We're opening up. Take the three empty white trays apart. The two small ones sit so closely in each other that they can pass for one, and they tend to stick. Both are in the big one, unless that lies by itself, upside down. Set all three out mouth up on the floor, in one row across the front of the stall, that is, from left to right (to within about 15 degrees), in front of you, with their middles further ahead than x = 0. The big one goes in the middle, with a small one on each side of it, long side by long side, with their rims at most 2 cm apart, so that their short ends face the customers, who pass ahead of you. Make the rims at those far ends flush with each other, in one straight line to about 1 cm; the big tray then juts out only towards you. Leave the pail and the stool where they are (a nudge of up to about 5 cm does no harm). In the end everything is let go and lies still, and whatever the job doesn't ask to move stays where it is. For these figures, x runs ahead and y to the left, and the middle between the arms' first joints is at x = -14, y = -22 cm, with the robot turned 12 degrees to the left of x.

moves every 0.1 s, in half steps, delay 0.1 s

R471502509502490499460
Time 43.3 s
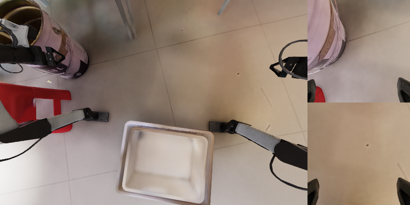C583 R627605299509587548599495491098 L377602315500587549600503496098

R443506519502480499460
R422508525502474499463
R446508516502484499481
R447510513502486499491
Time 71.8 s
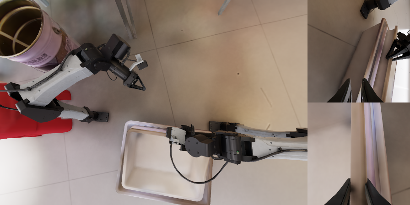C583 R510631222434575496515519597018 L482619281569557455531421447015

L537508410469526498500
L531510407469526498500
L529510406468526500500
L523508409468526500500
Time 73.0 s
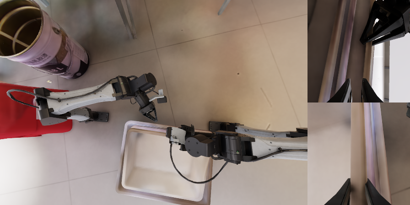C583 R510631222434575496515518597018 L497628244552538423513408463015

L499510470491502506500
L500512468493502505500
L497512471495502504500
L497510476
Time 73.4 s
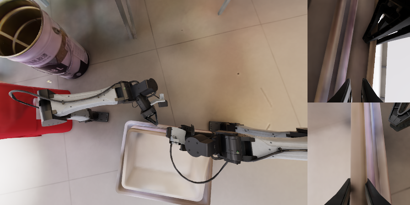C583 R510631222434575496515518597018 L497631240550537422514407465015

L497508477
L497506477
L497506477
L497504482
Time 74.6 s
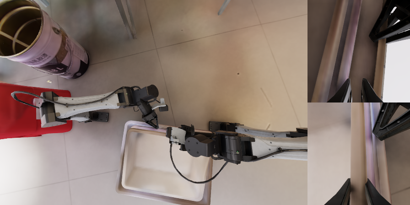C583 R510631222434575496515518597018 L498634235549537421517407467015

L497490499
L497494499
hold
hold
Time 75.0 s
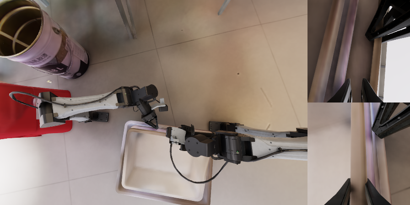C583 R510631222434575496515518597018 L498633235550537421516407466015

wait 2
L505506491496500500500
L508510484495500498500
L506514478492500501500
L502512484491500506500
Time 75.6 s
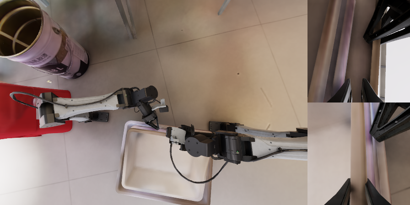C583 R510631222434575496515518597018 L499633233551535421512406467015

L503512486491500506508
L506512487493500503508
L505516485491502506500
L503518486492502507500
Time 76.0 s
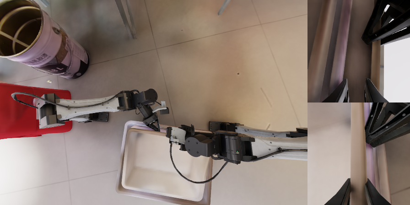C583 R510631222434575496515518597018 L500634231552532421510406469022

L504520488491500506500
L503520490492500507500
L499520492494502511500
L500518494495502509500
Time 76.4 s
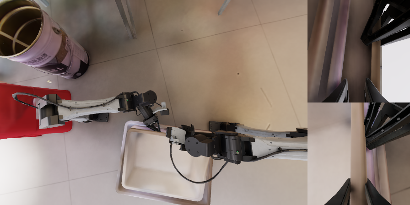C583 R510631222434575496515518597018 L500634230553530420510405471022

L500516496497504508500
L500516496496502506500
L502516495498502505500
L503514497
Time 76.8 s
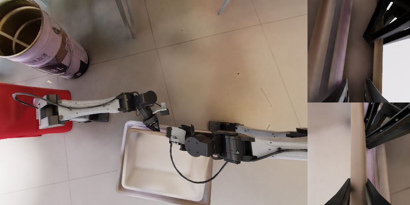C583 R510631222434575496515518597018 L500635230552530420511405471022

L503512497
L502510499
L503504503
L503504503
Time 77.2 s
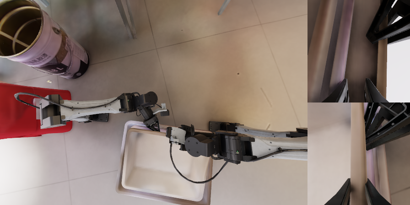C583 R510631222434575496515518597018 L500636229551530419512405472022

L503502503
L503502503
L503502503
L503502503
L503502503
L503500503
hold
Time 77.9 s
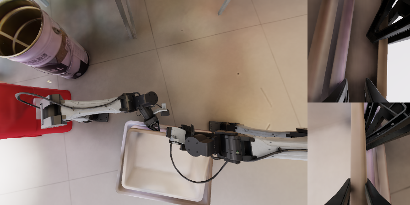C583 R511632222435576496515518597018 L500636229550530419512405472022

hold
hold
hold
hold
R497492499 L503498501500500500514
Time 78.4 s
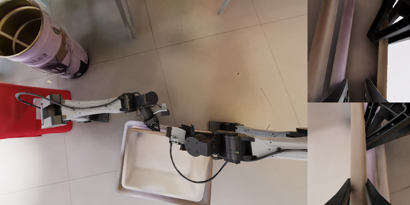C583 R511632222435576496516518597018 L500636229550530419513405472022

R497486499 L503496501500500500514
R497482497 L502494499501500497526
R496474495 L502492495503500497524
R494468496 L502490495501500497523
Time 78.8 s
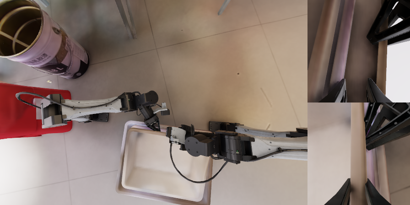C583 R511632222435576496515518597018 L500636229550530419514405473027

R494464496 L502488495503500497523
R494466496 L501490493501500497522
R492466497499500507490 L501492493503500497522
R492468497499500507490 L500492494502500499521
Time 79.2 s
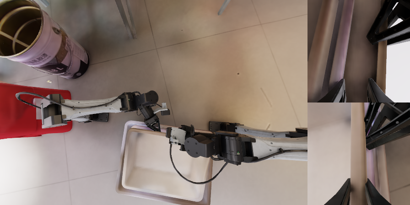C583 R511631222436577497515517597018 L501636229550530419513405473029

R492468497499500507490 L500492494502500499521
R492468497499500507490 L500492494501500497521
R492468497499500507490 L500492494501500497520
R492470497499502507490 L500494494502500499520
